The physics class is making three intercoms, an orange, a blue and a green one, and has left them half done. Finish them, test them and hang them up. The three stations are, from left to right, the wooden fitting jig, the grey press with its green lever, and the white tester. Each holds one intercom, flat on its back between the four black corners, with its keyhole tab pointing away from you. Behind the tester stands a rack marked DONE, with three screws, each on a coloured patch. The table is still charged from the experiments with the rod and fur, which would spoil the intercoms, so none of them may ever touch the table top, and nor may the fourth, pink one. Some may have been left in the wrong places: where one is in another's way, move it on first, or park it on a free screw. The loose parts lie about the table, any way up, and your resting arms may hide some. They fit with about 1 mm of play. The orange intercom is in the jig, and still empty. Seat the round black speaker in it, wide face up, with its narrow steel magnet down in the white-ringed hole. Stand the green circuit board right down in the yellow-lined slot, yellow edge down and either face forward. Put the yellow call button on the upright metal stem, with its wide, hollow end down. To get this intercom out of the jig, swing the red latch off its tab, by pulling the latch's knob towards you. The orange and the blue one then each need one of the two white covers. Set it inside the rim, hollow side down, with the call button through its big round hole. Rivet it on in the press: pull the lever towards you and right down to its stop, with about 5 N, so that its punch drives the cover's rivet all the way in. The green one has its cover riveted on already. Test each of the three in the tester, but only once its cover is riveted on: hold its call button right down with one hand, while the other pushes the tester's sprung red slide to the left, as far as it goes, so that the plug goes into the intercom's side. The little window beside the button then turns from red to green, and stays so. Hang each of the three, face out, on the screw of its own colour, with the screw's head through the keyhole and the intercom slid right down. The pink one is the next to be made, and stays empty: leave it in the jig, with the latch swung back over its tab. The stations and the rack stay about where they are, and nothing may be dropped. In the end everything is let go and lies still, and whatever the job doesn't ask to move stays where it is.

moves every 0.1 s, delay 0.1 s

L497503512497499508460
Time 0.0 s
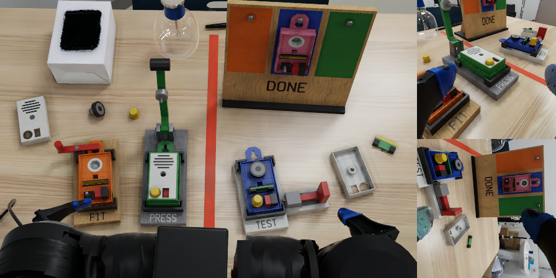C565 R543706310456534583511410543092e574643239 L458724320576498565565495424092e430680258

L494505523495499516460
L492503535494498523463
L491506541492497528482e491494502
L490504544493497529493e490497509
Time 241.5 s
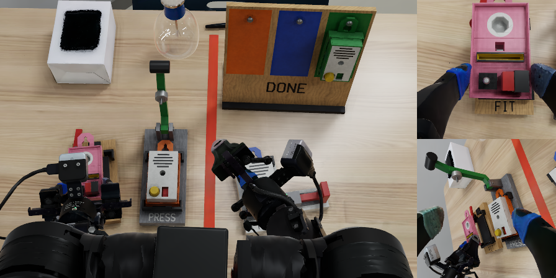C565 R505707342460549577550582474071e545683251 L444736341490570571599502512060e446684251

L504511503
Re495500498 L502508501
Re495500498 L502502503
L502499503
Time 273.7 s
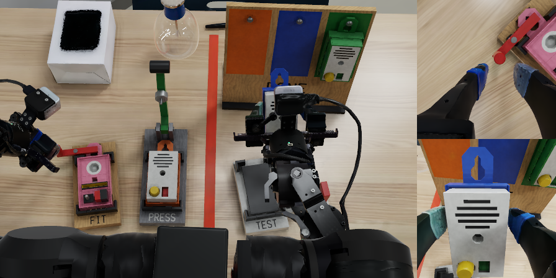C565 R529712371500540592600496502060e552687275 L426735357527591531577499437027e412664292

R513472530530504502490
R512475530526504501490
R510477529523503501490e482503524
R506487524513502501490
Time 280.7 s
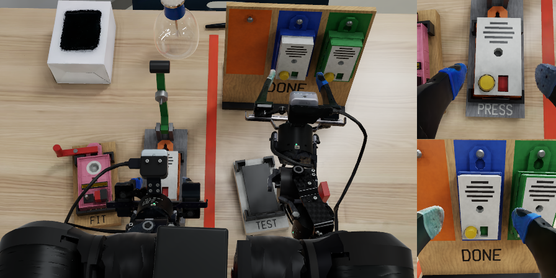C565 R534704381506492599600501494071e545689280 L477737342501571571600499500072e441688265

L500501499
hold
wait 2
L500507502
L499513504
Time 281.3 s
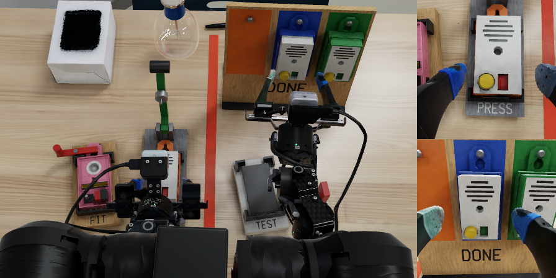C565 R534705381506492599600501494071e545689280 L477738341501571570600499500072e441688265

L498514505
L499507506e516503494
L500505506e518503492
L501507502
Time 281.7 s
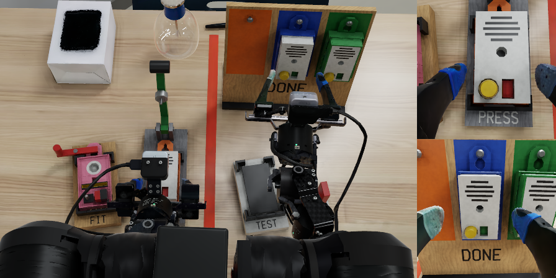C565 R534705380506492599600501494071e545689280 L476742344501571571600499499072e444688265

L501509500
L500506503
L500506504
L500504505e508501500
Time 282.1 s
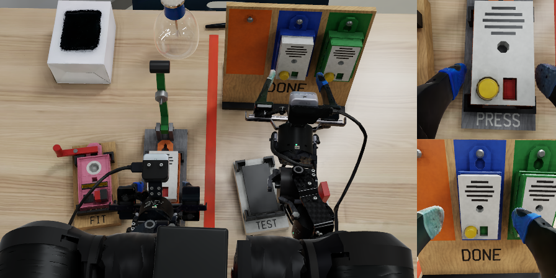C565 R534705380506492599600501494071e545689280 L476745343500572569600499500072e448689264

L500502504501501500460e507501499
L500500502501500500460
L500500500501500500460
L500500500500500500460
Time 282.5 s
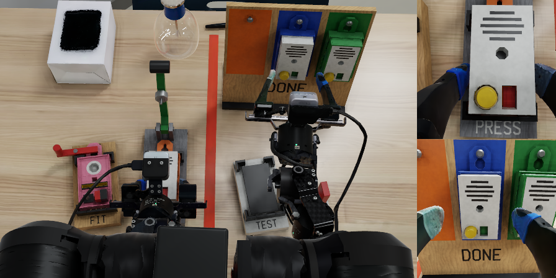C565 R534705380506492599600501494071e545689280 L477746345501571570600499500060e449689264

L500500500500500500460
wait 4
R501487501495495504509 L500490499
R503475501489490507509 L499481497
R502455501487485510505 L492467498501500502490
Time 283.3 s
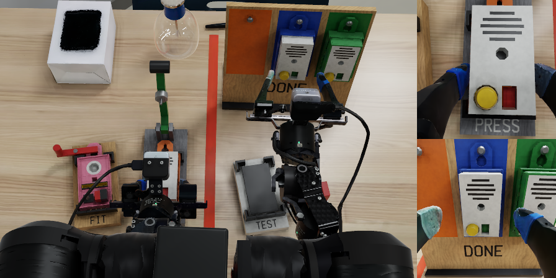C565 R535703380502500600600504498077e549688279 L477744344501572569600498500060e449689264

R499448500485482513500 L485459500502501504490
R491450497486483515500 L470456515505501507490e486496496
R486457495485486517500 L457457526506501509490e485497504
R479468492484488520500 L449458530506500511490
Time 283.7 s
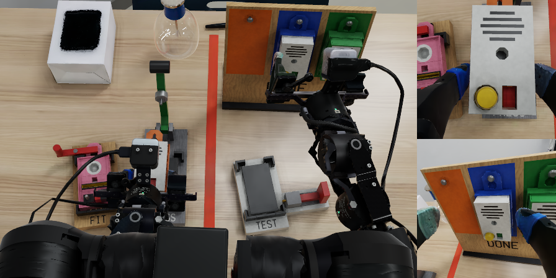C565 R535690380481521596596523514079e560684278 L472733344500573569600502497060e445688261

R477475491485490520500 L451455532506503513490
R475483489484492521500 L470461526506511518490
R473485488483493522500 L487467520506517522490
R471486488483493523500 L504472517509519524490
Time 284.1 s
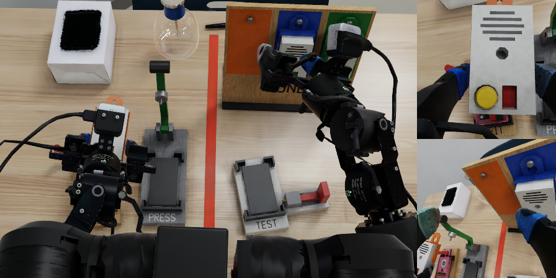C565 R524682374456537582579559516079e560683284 L454718354491568573596524489060e435686268

R471486488483493523500 L509470520515518524490
R472489490485493521500e474508513 L509466524519517522490
R474491493487494519500e470509512 L505463527521516521490
R478496502491497513500 L501461529522514522490
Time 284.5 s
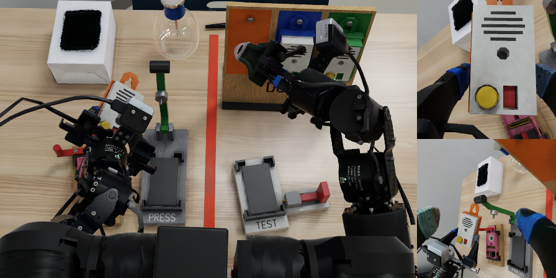C565 R512678369437539567557582506079e554685288 L457708362492550586579556475060e430684273

R482500510496499507500 L501461528523514522490e491495513
R486501510499499503500e480502510 L510461527523514521490e496497514
R490501506e482502507 L517462526523513519490
R495497503 L537467519521512512490
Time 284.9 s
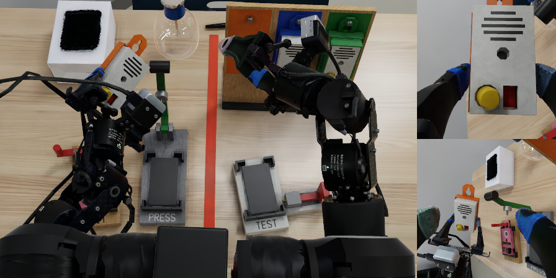C565 R506679371432538563549587500079e547687291 L460695372499521598553583483060e428683278

R498497502 L552473512519510506490
R499497502 L565482503514508498490
R499497502 L567488498510505494490
R499497502 L559491496507503493490
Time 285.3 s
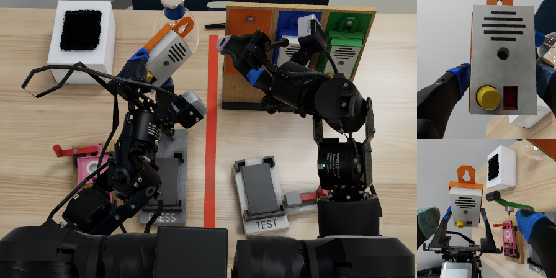C565 R505679371432538563549587500079e545687292 L476688376509502600543590494060e434686284

R499497502 L550492496506503493490e539510504
R499498501 L528491498505501495490e524506501
L511493499502500497490
L502494500
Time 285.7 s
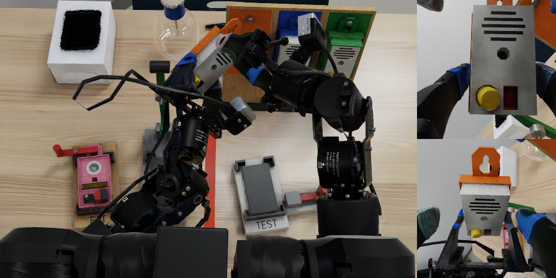C565 R505679372432537563548588501079e545687292 L495687374513495599549587498060e448690286

L500494500
L501494500
L501494500
L501495500
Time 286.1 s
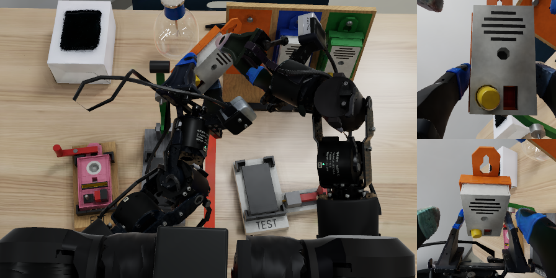C565 R505679372432537563548588501079e545687292 L495687374512495599549587498060e448690286

L500496500
L500497500
L500498500
hold
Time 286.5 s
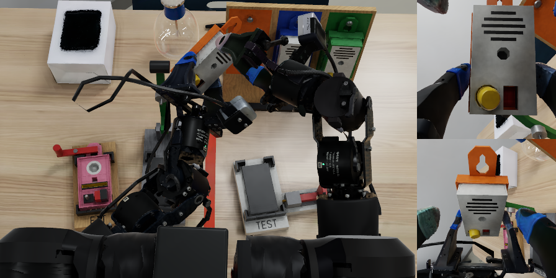C565 R505679372432537563548588501079e545687292 L495686374512494599550587499060e448690286

hold
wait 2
R495503503
R491506506499500500500
R489507507
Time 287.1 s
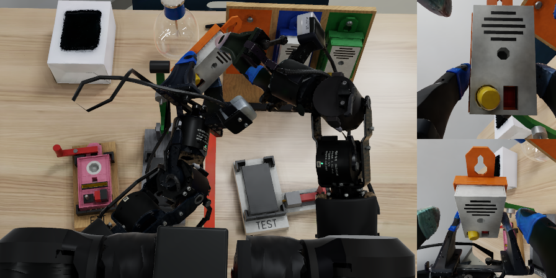C565 R504679372432537563548588501079e544687293 L495686374512494599550587499060e448690286

R491505505
R493504504
R494503504
R494503504
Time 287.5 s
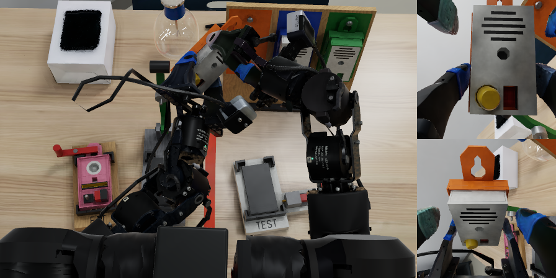C565 R502681374432537563548588500079e542687294 L495686374512494599550587499060e448690286

R494503504
R494504504
R496503503
R497501501499500500460
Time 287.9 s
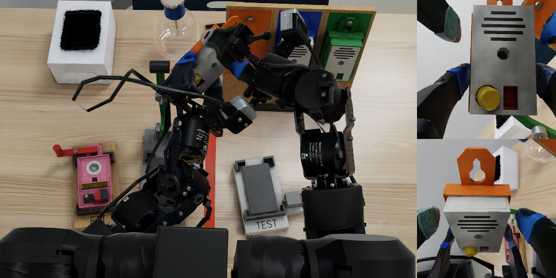C565 R499682376432537563548588500079e541687295 L495686374512494599550587499060e448690286

R499500501500500500460
R499500500500500500460
R499501500500500500460
R500501500500500500460
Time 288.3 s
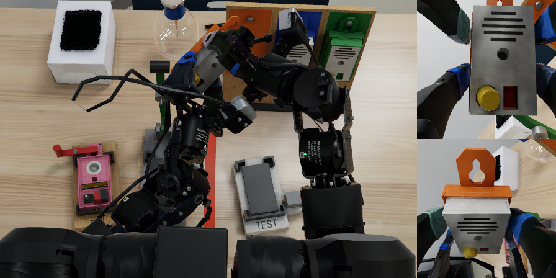C565 R499682377432537563548588500060e540687295 L495686374512494599550587499060e448690286

R500501500500500500460
hold
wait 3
L501500500500500500514
L501500500500500500512
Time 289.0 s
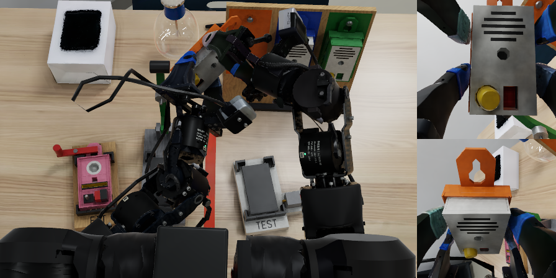C565 R499682377432537563548588500060e540687295 L495686374512494599550587499060e448690286

L500500500500500500510
L500502500
L500502500
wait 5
L498502487
L496504475
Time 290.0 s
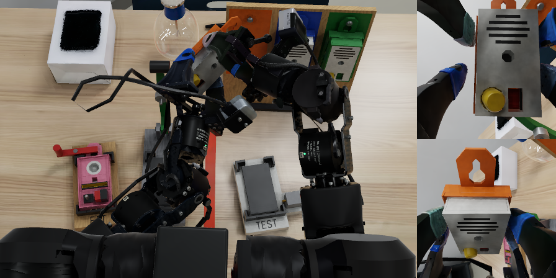C565 R499683377432538563549587500060e540687295 L495685374512493599550587500070e447690285

L496505469498505499500
L495505470495510498500
L494501480491517497500
L494499489489523497500
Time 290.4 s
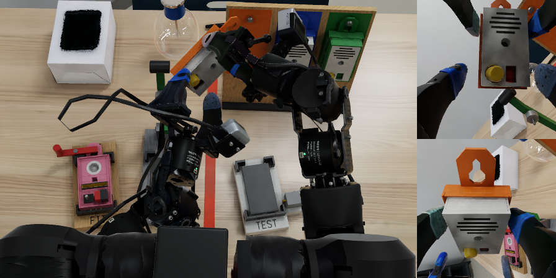C565 R499683377432538563549587500060e540687295 L494685365518494598553585496071e442689279

L471488493500517504500
L452481492510510511500
L445484492510504515500e451459483
Re505499501 L446488493508502515500e459456483
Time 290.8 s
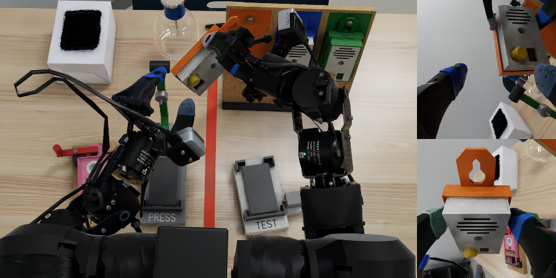C565 R499683377432538563549587500060e541686296 L484679360542496591546587482071e422678277

R504511494495497494490e513497503 L456490497504501511500
R508522487490493487490 L465495500498502510500
R513530483487490481490 L481497500498502506500
R516534480485487479490 L493499499500501504500
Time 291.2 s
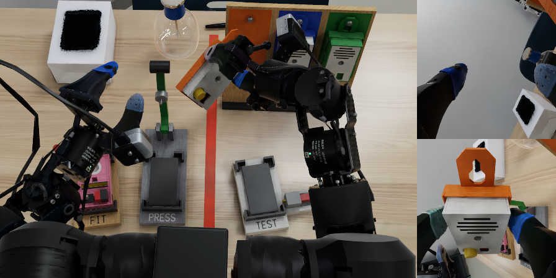C565 R500688374433548556556583496060e544686296 L469675360544497590536592485071e410665273

R517538478483486477490 L500502498
R519539479483487476490
R518538479484487477490
R518538479483487477490
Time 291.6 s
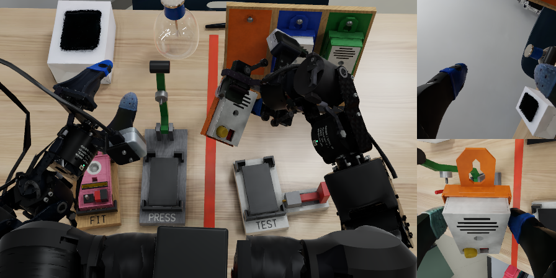C565 R508705364447581526582556492060e553680302 L467675360544498590533593485071e409662273

R518538478483487477490
R519538478483486477490e502483521
R517538477483486477490e497483522
R518539478483486475490
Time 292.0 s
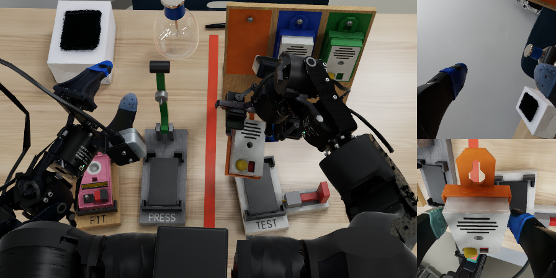C565 R514721354473596497596527500060e554675309 L467675360545498590533593485071e409662273

R515536481485489479490
R512531484487491483490
R509524491493495490490
R504519497497498496490
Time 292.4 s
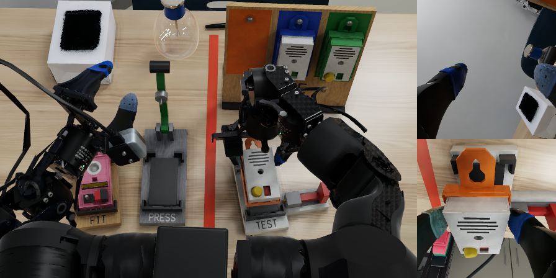C565 R519734347501597476599502511060e548671315 L467675360545498589533593485071e409662273

R502513500
R501508498e499496504
R501504498e503495504
R504500501
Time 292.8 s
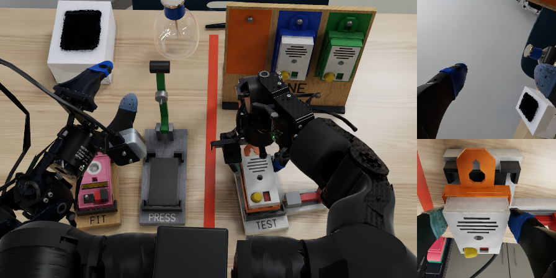C565 R519739346502597474599502513060e545672316 L467675360545498589533593485071e409662273

R504498504
R503499503
R502499502
R501499501
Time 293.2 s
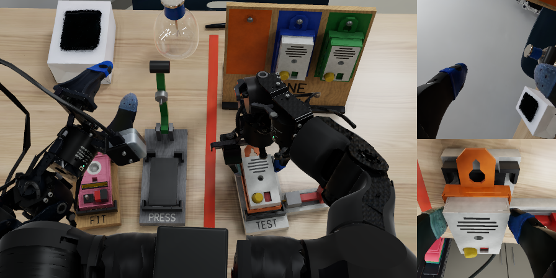C565 R520739346503597474599501514060e545671317 L467675360545498589533593485071e409662273

hold
hold
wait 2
R500501500501500501490
R500502501
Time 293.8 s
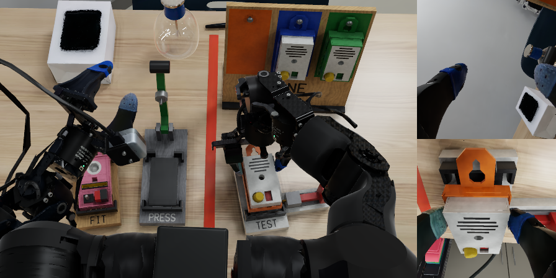C565 R520739347503597474599500513060e545671317 L467675360545498589533593485071e409662273

R500504500500499501490
R498505498
R498506498
R497506498
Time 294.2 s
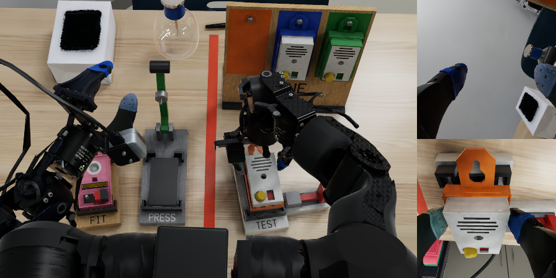C565 R521740347503597475599500513060e545671317 L467675360545498589533593485071e409662273

R498504498
R498503497
R497502497
R497502497
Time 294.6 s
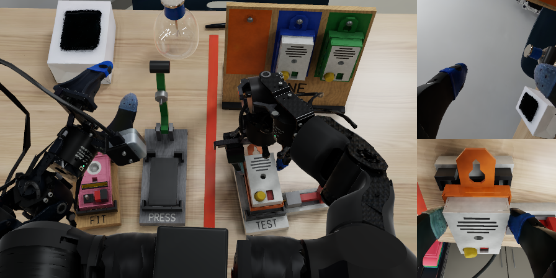C565 R521741348503597475599500513060e545671317 L467675360545498589533593485071e409662273

R497502497
R498502497
R498502498
R499501500
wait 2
